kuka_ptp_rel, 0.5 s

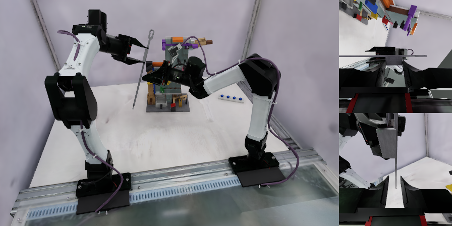R joints 42 98 56 59 -30 32, 295 98 301, 28 93 25, 91 -17 -39, 33. L joints -10 84 99 -53 43 -67, 317 108 388, 45 -77 -45, 32 -34 89, 49. Camera -472 137 727, 76 -14 -63, -17 -98 0

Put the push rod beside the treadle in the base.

R: PTP_REL {A1 0.39, A2 0.48, A3 0.38, A4 0.02, A5 0.34, A6 -0.12}
R: GRIP(32.6)
L: PTP_REL {A1 -0.03, A2 0.00, A3 0.10, A4 -0.10, A5 -0.14, A6 0.00}
L: GRIP(7.2)
